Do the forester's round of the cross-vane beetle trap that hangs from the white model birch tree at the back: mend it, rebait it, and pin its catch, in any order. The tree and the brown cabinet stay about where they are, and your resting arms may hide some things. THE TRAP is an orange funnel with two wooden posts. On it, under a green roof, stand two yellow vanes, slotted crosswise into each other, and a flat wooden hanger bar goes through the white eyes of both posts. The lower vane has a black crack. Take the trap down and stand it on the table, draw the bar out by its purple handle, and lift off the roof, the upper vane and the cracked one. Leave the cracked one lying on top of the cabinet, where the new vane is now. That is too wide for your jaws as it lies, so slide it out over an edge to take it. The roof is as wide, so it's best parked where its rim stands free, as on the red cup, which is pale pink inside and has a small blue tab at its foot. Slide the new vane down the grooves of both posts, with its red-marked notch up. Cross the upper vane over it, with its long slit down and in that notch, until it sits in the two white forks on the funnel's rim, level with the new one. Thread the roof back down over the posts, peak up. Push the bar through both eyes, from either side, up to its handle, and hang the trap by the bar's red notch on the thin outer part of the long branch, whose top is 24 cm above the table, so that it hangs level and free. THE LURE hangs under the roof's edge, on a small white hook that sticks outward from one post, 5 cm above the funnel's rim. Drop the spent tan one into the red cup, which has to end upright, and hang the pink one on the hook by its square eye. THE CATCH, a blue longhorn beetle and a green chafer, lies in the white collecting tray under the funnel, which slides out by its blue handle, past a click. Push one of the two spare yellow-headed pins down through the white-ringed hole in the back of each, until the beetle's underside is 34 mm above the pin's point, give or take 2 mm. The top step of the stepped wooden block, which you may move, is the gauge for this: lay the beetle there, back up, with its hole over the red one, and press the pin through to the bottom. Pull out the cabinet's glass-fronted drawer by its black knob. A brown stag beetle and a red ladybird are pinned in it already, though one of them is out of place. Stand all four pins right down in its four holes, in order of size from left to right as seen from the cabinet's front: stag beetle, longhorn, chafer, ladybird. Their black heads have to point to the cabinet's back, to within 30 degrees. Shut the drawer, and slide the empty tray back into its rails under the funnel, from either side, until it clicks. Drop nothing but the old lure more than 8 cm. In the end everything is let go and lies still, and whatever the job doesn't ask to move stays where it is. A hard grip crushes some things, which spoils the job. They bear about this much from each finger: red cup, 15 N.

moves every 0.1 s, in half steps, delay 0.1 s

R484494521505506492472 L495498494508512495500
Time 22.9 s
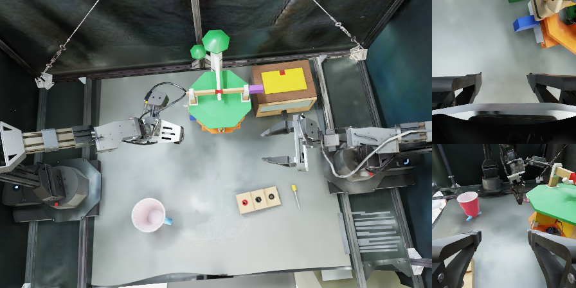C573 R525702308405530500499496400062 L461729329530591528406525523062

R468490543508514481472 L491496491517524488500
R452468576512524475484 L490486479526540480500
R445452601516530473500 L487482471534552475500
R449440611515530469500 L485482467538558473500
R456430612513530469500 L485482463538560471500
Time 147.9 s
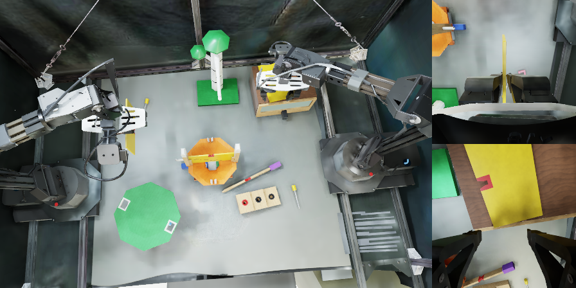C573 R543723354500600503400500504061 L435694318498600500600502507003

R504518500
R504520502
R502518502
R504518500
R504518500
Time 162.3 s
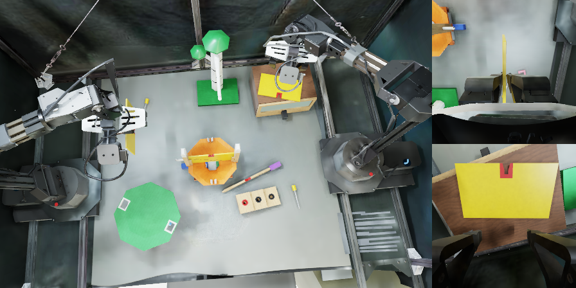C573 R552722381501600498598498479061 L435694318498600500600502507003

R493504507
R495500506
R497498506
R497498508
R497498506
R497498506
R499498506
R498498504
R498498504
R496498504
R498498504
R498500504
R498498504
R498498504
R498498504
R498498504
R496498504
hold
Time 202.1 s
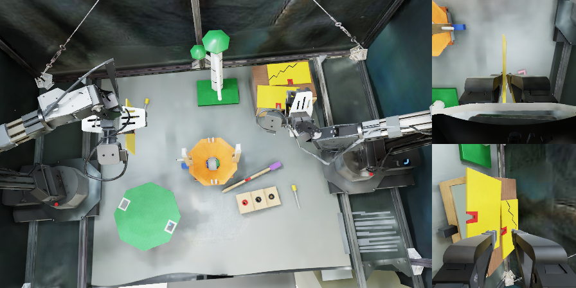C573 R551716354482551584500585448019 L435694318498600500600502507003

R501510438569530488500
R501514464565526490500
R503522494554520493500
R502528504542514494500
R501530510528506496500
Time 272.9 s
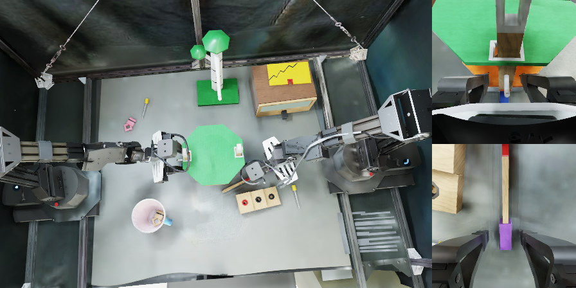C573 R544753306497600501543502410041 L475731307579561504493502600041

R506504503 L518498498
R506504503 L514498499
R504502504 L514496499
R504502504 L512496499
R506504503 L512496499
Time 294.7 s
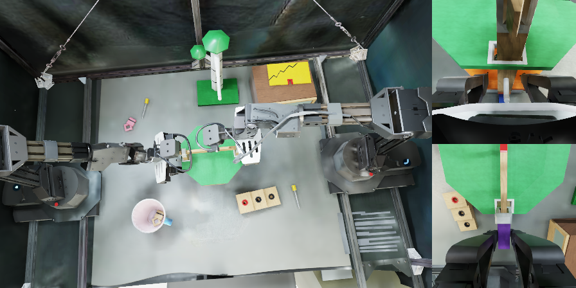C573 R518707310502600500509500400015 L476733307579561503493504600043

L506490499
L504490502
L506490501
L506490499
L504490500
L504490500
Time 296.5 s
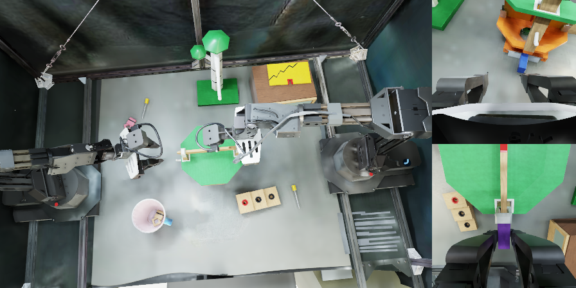C573 R518707310502600500508500400016 L450731315572567521465508593043

L410530594495442514500
L405528589493440517500
L403524581491442517500
L400522577491442517500
L414522568491448515500
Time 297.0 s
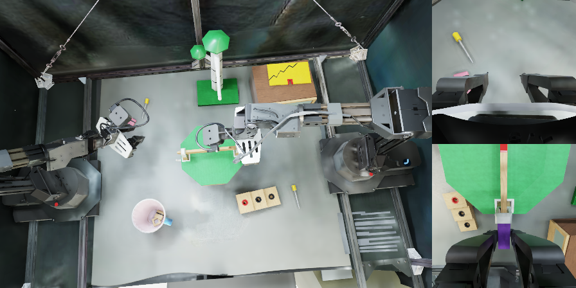C573 R518707310502600500508500400016 L429738335547576545426505568043

L431520560493458513500
L464518545497476506500
L487518533500490504500
L504518522
L510516517504504502500
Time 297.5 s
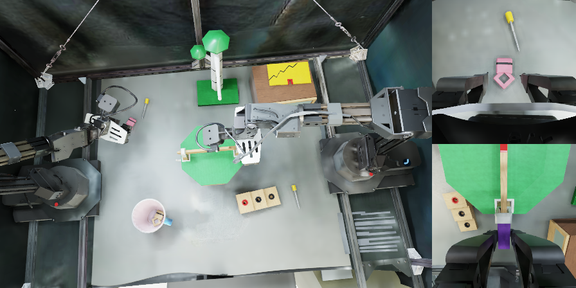C573 R518707310502600500508500400016 L416746345528582550411504544043

L509512515504506502500
L507508513504508504500
L505502510504508504500
L507496509506506501500
L505492510
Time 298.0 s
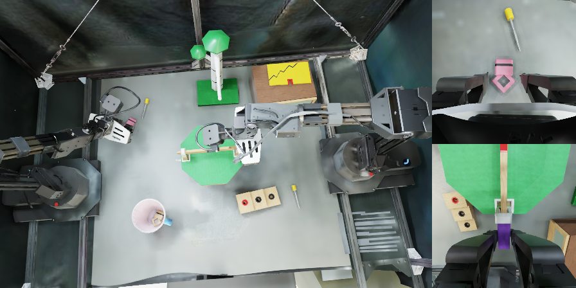C573 R518707310502600500508500400016 L417748346529582550411503546043

L503494508504504502500
L503494506
L503494506
L503494508
L503494508
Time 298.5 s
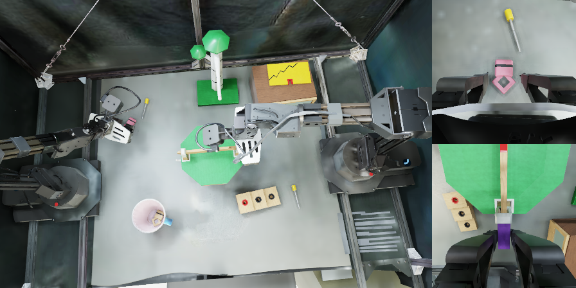C573 R518707310502600500508500400016 L417748346529582550411503546043

L503494506
L505494508
L505494508
L503494506
L505494508
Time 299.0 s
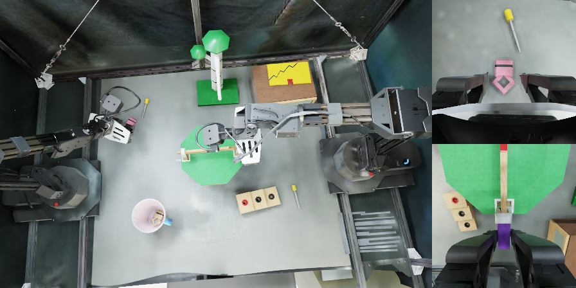C573 R518707310502600500508500400016 L417748346529582550411503546043

L503494508
L503494506
L505492508
L505494506
L503494508
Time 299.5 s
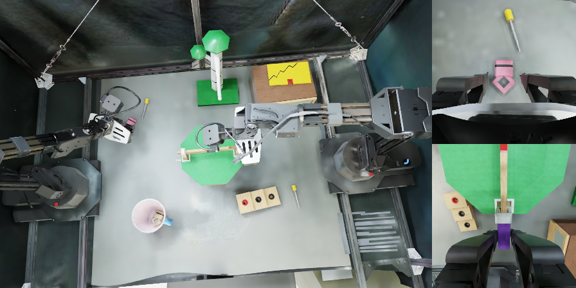C573 R518707310502600500508500400016 L417748346529582550411503546043

L503494506
L505494508
L503494508
L505494508
L505492508
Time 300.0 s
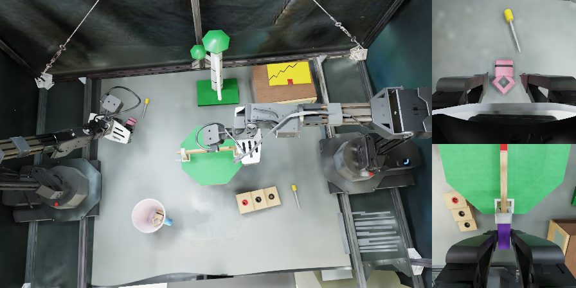C573 R518707310502600500508500400016 L417748346529581550412503547043

L505492508
L503494508
L505494508
L503494508
L503492508
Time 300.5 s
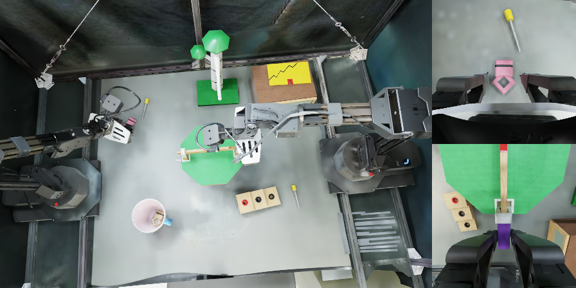C573 R518707310502600500508500400016 L417748346529581550412503547043

L505492508
L505494510
L507496511
L507496513506502499500
L510496517506504499500
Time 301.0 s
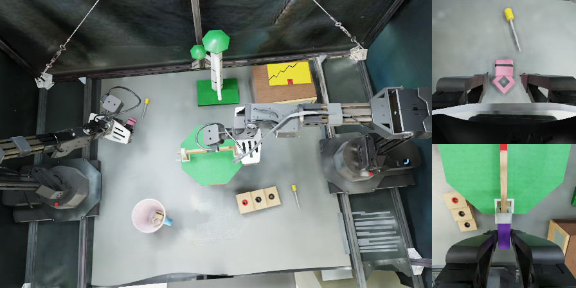C573 R518707310502600500508500400016 L417749346529582550411503546043

L512498521506506501500
L510500523506506501500
L510498521508504499500
L510498521508506501500
L512500521506506501500
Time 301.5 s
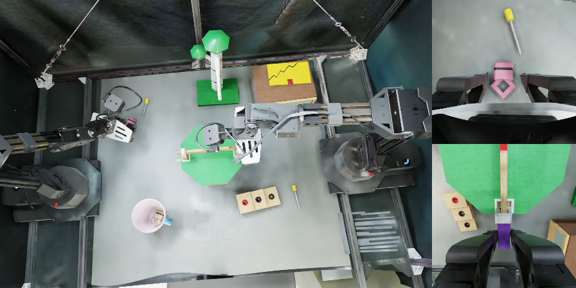C573 R518707310502600500508500400016 L418751347530581550412504547043

L512498519506504499500
L510498521506504499500
L510500523506504501500
L510500521506504499500
L500500500500500500500
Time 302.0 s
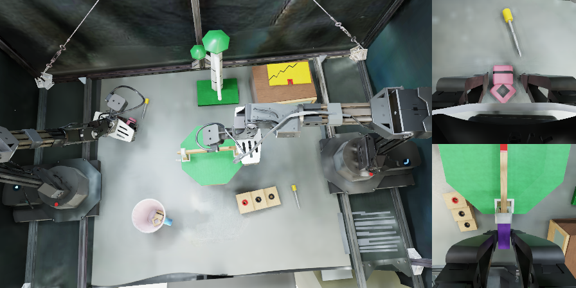C573 R518707310502600500508500400016 L419753349530581550412503548043

L500500500
hold
L502498502
L502496502
L502494502
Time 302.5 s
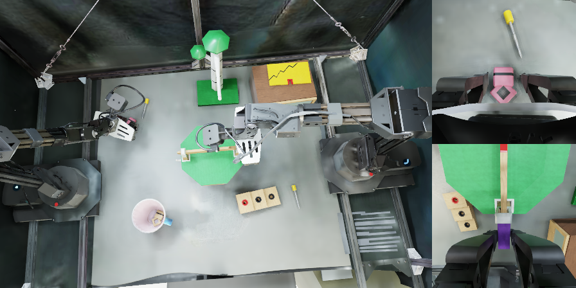C573 R518707310502600500508500400016 L419753349530581550412503547043

L504492504
L502496502
L504496504
L504494504
L504496504
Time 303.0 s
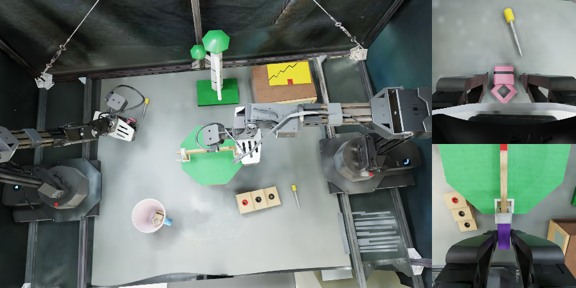C573 R518707310502600500508500400016 L419753349529582549412503547043

L504494504504502498460
L504494504504502500460
L504496504504504500470
L502496504504502500473
L502496504504504502473
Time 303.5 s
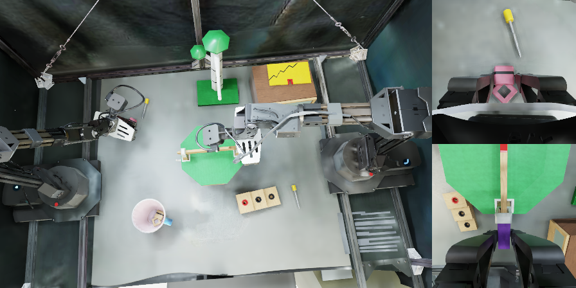C573 R518707310502600500508500400016 L420753349530581549412505547027

L500496504504502502473
L502496504
L502496504
L502496502
L502496504
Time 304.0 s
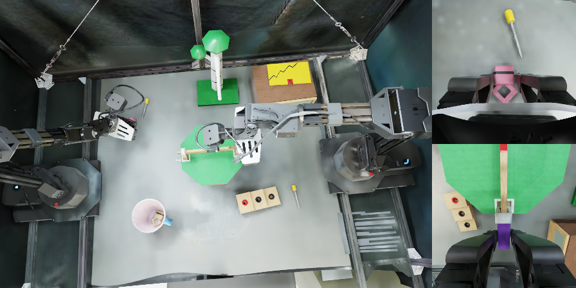C573 R518707310502600500508500400016 L419753349530581550411504546027

L502490504
L502486504
L504478504
L506472503
L508470505
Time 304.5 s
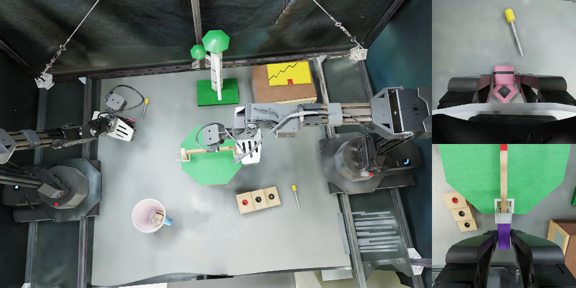C573 R518707310502600500508500400016 L418752349529582550412502547027

L511468507
L513464509
L513460511501498494490
L520460500497490486490
L528458494494482478490
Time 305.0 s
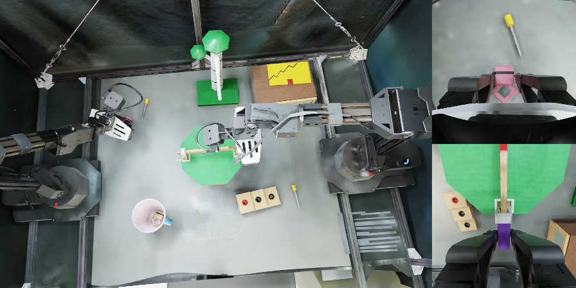C573 R518707310502600500508500400016 L418747348529582549412502547027

L538468479485470467490
L549478468480462458490
L553484461476460456490
L550490455476464458490
L546492454474466460490
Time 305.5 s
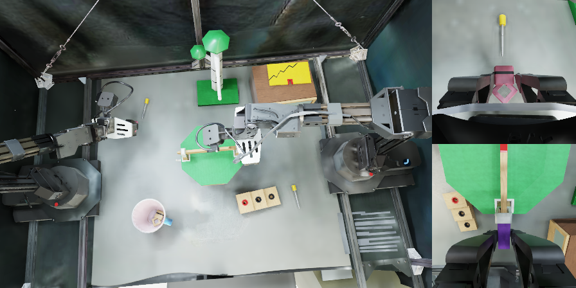C573 R518707310502600500508500400016 L426743341538581546407535514027

L546490456472466460490
L544486456470466460490
L542486454470466460490
L542482456468468461490
L540482454466468461490
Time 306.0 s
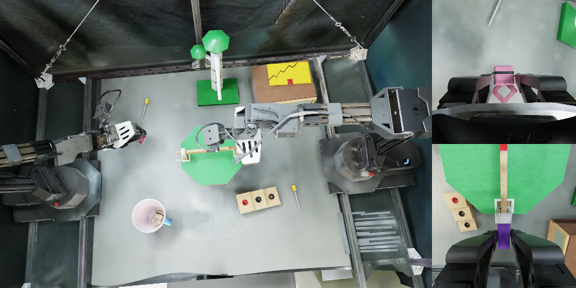C573 R518707310502600500508500400016 L433741333548578540423559477027

L540480454465468463490
L540478456461468463490
L536478455459470463490
L536476457459470463490
L534472457457474468490
